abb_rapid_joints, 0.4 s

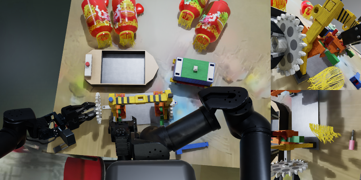R joints -63 -14 114 -118 67 23 88, 285 66 166, 49 4 -87, -6 100 1, 55. L joints -32 60 -87 -75 -12 -40 15, 341 190 81, 41 -84 -36, -71 -4 -71, 30. Camera 155 20 1162, 24 0 -97, 0 -100 0
T_ROB_R: MoveAbsJ [-63.0,-14.1,114.3,-117.6,67.0,23.5,88.0], vmax, fine, tool0;
T_ROB_R: g_MoveTo 55.2;
T_ROB_L: MoveAbsJ [-31.8,59.6,-87.3,-74.9,-12.2,-40.0,15.0], vmax, fine, tool0;
T_ROB_L: g_MoveTo 29.8;

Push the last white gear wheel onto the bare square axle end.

T_ROB_R: MoveAbsJ [-62.3,-13.3,114.6,-116.5,67.2,23.7,87.7], vmax, fine, tool0;
T_ROB_R: g_MoveTo 56.2;
T_ROB_L: g_MoveTo 0.0;
